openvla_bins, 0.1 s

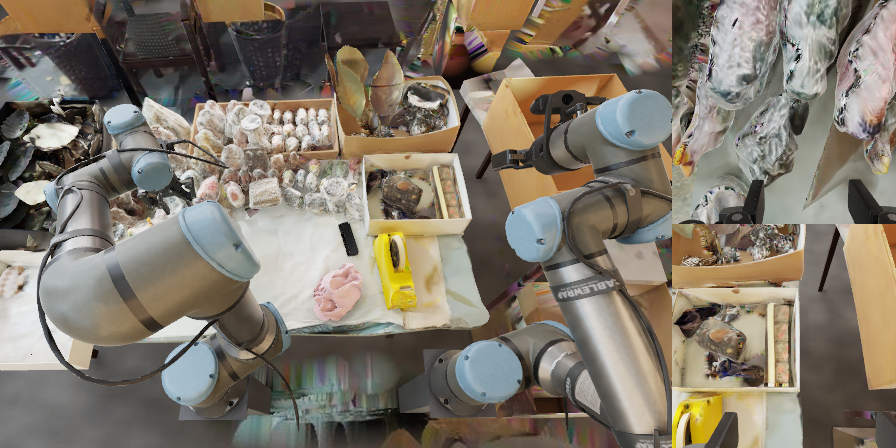R 376 -120 785, -1 2 100, 100 -3 1, 88. L -429 -44 1039, 4 55 84, 97 -23 11, 58. Camera 1032, 1 -48 -88

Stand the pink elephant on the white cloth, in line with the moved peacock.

128 128 128 128 128 128 255 149 112 141 124 127 127 167
